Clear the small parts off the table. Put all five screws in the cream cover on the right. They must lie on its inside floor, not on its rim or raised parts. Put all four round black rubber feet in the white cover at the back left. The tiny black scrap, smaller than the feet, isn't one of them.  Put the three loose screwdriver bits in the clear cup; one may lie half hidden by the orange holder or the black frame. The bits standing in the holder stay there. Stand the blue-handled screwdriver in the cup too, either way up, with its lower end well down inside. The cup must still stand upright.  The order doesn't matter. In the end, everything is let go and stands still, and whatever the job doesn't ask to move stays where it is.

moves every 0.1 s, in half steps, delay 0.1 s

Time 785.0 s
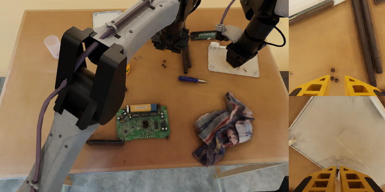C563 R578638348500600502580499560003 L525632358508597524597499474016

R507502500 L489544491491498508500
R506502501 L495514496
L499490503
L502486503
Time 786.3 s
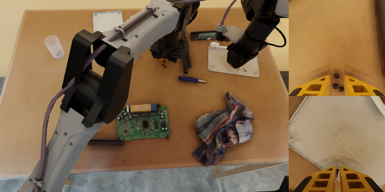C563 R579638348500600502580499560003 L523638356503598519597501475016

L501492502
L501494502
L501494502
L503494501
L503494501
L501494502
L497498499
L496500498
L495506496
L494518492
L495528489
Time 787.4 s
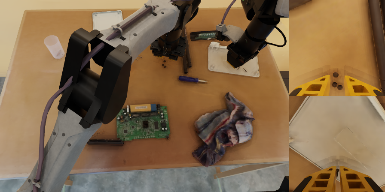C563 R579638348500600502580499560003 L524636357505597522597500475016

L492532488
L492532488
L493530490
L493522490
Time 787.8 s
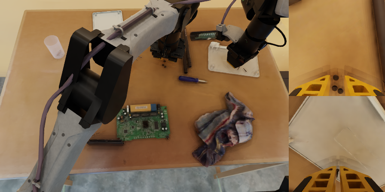C563 R579638348500600502580499560003 L523638357505597522597501475016

L494520492
L495520489
L495520489
L493520490
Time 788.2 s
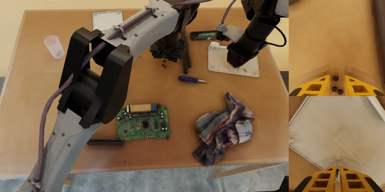C563 R579638348500600502580499560003 L523639357505598521597501475016

L494516492
L498508497
L501504497
L501504497
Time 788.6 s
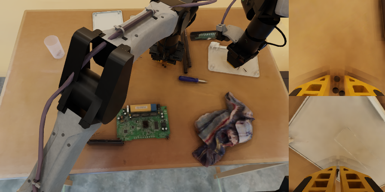C563 R579638348500600502580499560003 L523640356504598521597501475016

L499504498
L499504498
L499504498
L499504498
L499504498
L499504498
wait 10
R500500500500500500515 L502504499500500500489
R499500498500500500515 L502504499500500500489
R499500498500500500511
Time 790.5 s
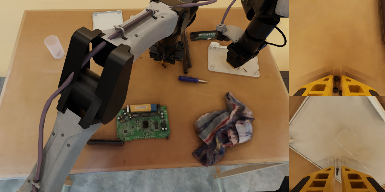C563 R579638348500600502580499560016 L523640356504598520597501475007

hold
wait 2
L508428512512500492500
L517354525522500486500
L503324527522500486500
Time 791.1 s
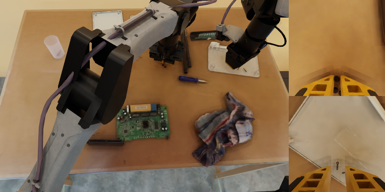C563 R579638348500600502580499560017 L522639355503598519597501475007

L497308535528500484500
L445354544522500490500
L391410553513500498500
L348448567509500503500
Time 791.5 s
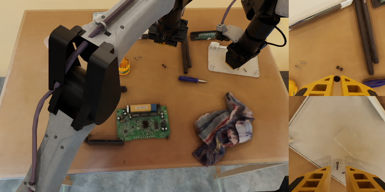C563 R579638348500600502580499560017 L517617360508596528597499476007

L333468570509502506500
L342490576509506506500
L353500578509510503500
L378504576511512502500
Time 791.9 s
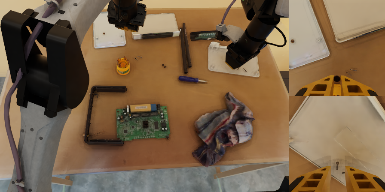C563 R579638348500600502580499560017 L487618372502596529598504481007

L396510576513512501500
L430542551506512501500
L454570525496512501500
L479572509493510500500
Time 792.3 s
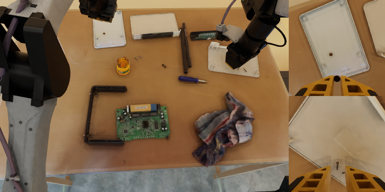C563 R579638348500600502580499560017 L472621381501594534598506479007

L491570504492508498500
L496572501490506499500
L495574496489504498500
L493562497492502498500
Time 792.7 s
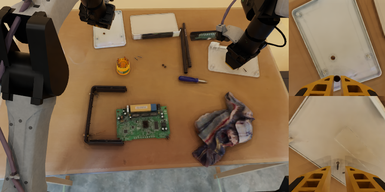C563 R579638348500600502580499560017 L471629380501595531597506476007

L493544497492502498500
L495526503
L496518505
L497514507
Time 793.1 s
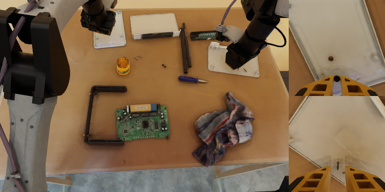C563 R579638348500600502580499560017 L471634379501596528597506476007

L497510507
L496506508
L497500507
L500494507
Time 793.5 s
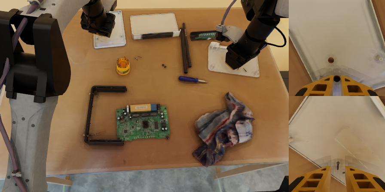C563 R579638348500600502580499560017 L470636380502596527597505476007

L503494505
L502496503
L502502499
L501504497
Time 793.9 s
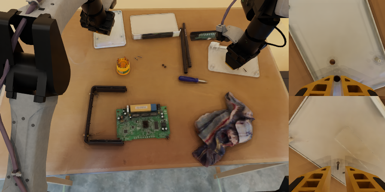C563 R579638348500600502580499560017 L470635380503596528597504475007

L501504497
L501504497
L501504497
L501504497
L501504497
L501504497
L501504497
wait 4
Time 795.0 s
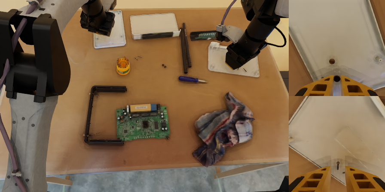C563 R579638348500600502580499560017 L470635380502596527597504475007

hold
hold
L501496502502500499515
L501496502500500500515
L500496500500500500509
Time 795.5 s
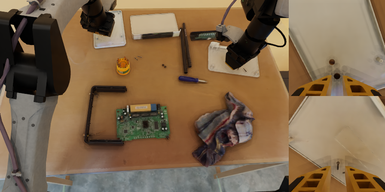C563 R579638348500600502580499560017 L470636380503596527597504475020

L501494502
L502460506504498499500
L503426508509498499500
L530402502511486495500
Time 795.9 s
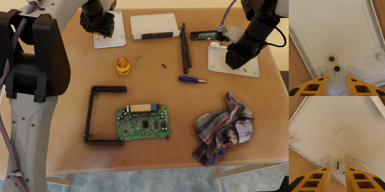C563 R579638348500600502580499560017 L470633379502597526597504475020

L555394485511476491500
L595408459504454488500
L631414440502438484500
L648420434505420482500
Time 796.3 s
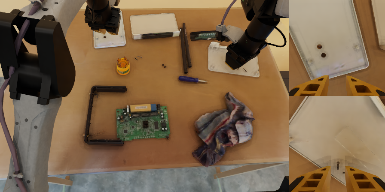C563 R579638348500600502580499560017 L482627372502598521599500490020

L647430432504408481500
L635466428501400483500
L630496431499396484500
L617516442501406487500
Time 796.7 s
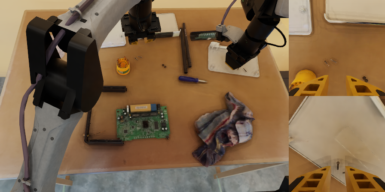C563 R579638348500600502580499560017 L508624359501598518596494528020

L606536447499416488500
L567558468498438497500
L536564486497456502500
L512552499499474506500
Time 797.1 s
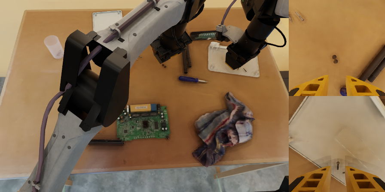C563 R579638348500600502580499560017 L524632349499599514583493555020

L496538505500482507500
L494516509503488505500
L495506511505492504500
L497500509505494504500
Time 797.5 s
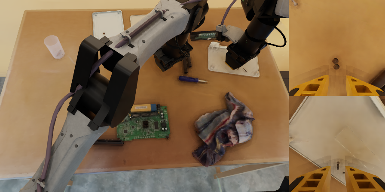C563 R579638348500600502580499560017 L523637349497599511580496560020

L497500509505496504500
L496500512507496503500
L495500511505496504500
L496500508504496502500
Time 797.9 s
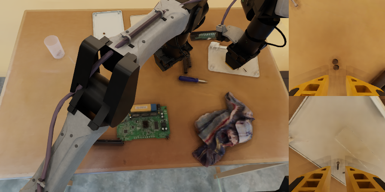C563 R579638348500600502580499560017 L523637349497599513579495561020

L498500504
hold
hold
hold
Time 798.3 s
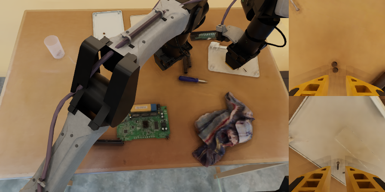C563 R579638348500600502580499560017 L523637350495599514579495562020

hold
L499506498
L496512498
L494516494
L494512492
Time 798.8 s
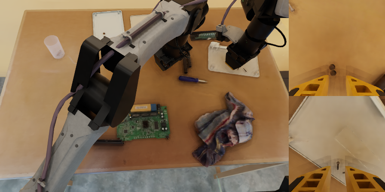C563 R579638348500600502580499560017 L523640350495599514579495562020

L498502494
L499500496
L497502495
L497504495
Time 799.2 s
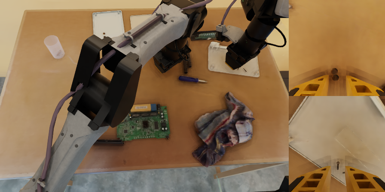C563 R579638348500600502580499560017 L523640350495599514579495562021

L497504495
L497504495
L498504494
L498504494
L498504494
L497504495
